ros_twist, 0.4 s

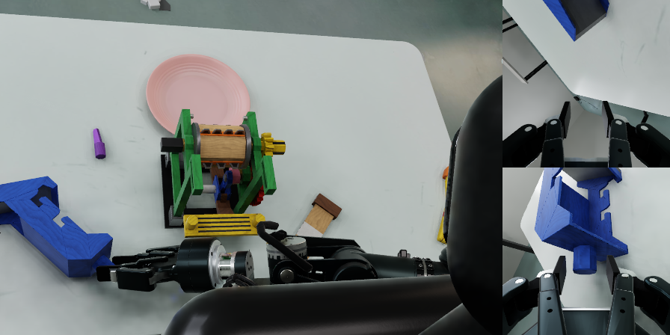R 243 153 48, 18 85 -50, 48 -52 -71, 45. L 309 419 157, 75 17 -64, -62 50 -60, 41. Camera 3 203 857, 42 -30 -85, -15 -95 27

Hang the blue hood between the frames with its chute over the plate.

right_twist: {linear: {x: 0.002, y: 0.007, z: -0.004}, angular: {x: 0.00, y: 0.01, z: 0.00}}
right_gripper: {position: 0.007}
left_twist: {linear: {x: 0.000, y: 0.000, z: 0.000}, angular: {x: 0.00, y: 0.00, z: 0.00}}
left_gripper: {position: 0.042}
